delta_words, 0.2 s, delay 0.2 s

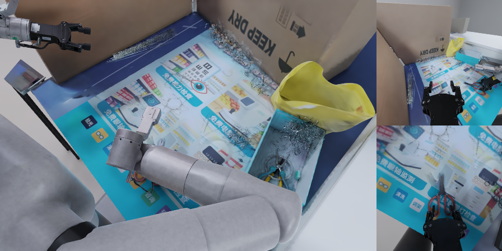R -120 763 325, 7 96 26, 97 0 -26, 48. L -295 517 614, 92 34 19, 20 0 -98, 60. Camera 806, 0 85 53, 100 0 0

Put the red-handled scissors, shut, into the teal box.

R right 3 down 26 away 6 tipaway 0 close 4 L right 0 open 1
